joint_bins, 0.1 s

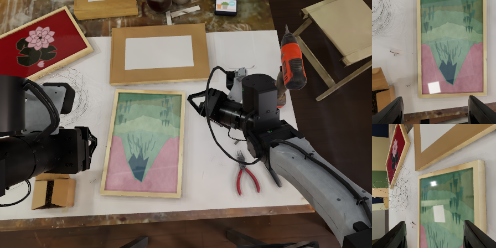R joints 13 92 49 7 -32 50, 393 -46 135, 55 67 -50, -4 -57 -82, 50. L joints -6 73 89 -82 3 -3, 260 192 280, 41 -10 -91, -9 -99 7, 59. Camera 132 0 702, 34 -2 -94, -5 -100 0

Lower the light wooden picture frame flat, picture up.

128 128 128 128 128 128 131 128 128 128 128 128 128 154
